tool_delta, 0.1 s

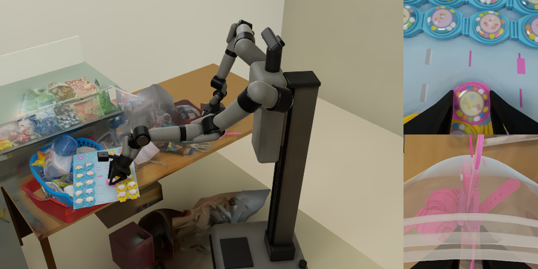R 69 1255 1940, 1 100 0, -87 1 49, 19. L -370 1154 1356, -57 81 -17, -28 1 96, 38. Camera 1322, 0 56 83, 100 0 0

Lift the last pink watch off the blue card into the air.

R503500469500501500501 L516504488499500500490
